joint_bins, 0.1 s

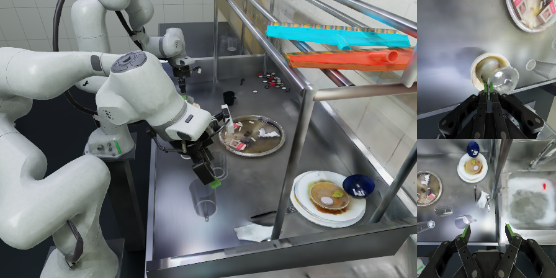R joints 141 72 -144 -162 49 117 -32, 368 -276 357, 48 1 -88, 2 -100 0, 87. L joints 62 0 -18 -146 -22 136 62, 332 558 119, 9 -27 -96, -2 -96 27, 7. Camera 284 -774 850, 11 79 -61, 99 -13 1

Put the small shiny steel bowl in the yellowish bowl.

128 128 128 128 128 128 128 254 127 132 128 129 132 131 124 0
